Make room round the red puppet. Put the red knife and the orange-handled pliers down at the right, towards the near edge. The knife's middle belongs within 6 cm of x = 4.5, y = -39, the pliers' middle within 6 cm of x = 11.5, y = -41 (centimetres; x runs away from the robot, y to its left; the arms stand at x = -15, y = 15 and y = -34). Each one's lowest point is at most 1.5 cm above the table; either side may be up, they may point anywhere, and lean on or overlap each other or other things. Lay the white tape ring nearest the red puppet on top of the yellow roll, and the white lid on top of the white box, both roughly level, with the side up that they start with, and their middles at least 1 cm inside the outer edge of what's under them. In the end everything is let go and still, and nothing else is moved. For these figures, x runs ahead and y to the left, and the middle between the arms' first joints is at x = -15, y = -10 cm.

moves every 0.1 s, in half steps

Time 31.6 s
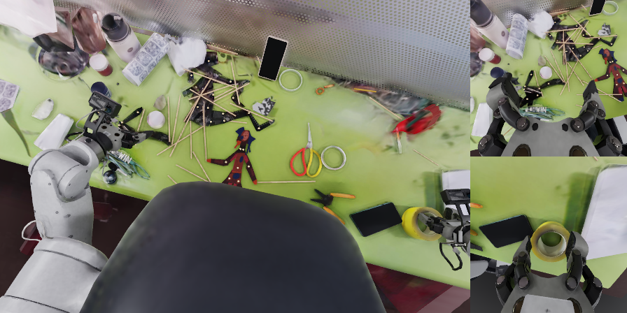C579 R652724249498591542600500505072e616621169 L427694317537561570587503452121e407679198

R510516491500502500500
R507520494
R505518495
R503516497500502500500
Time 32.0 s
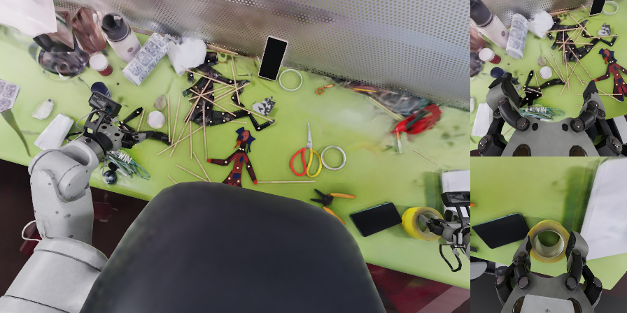C579 R654727247499591542600500503072e617622170 L427694317537561570587503452121e407679198

R503516497
R503516497
R501512498
R499506498
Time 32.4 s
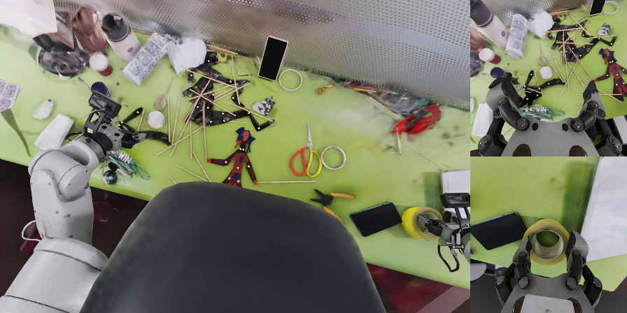C579 R655729247499591542600500502072e617622171 L427694317537561570587503452121e407679198

hold
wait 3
R488464509500506500500
R477426516500512500500
R460434537502518499538
